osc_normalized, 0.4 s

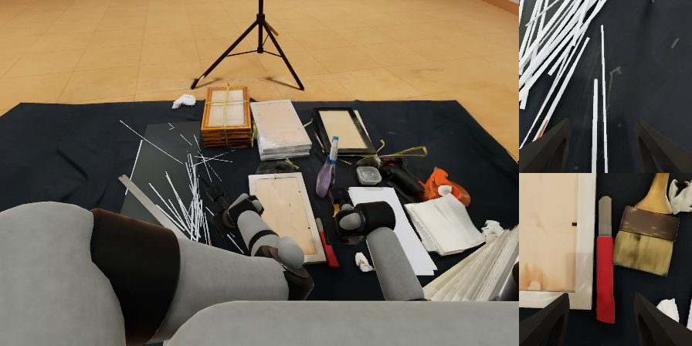R 455 -164 108, 41 5 -91, 12 -99 0, 52. L 539 167 42, 43 38 -82, 66 -75 1, 53. Base. Camera 64 60 749, 70 -1 -71, 0 -100 1

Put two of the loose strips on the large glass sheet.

[0.000, -0.003, 0.000, -0.004, -0.001, -0.001, -0.19, -0.024, -0.006, -0.097, 0.004, 0.008, -0.002, 0.32, 0.000, 0.000, 0.000]
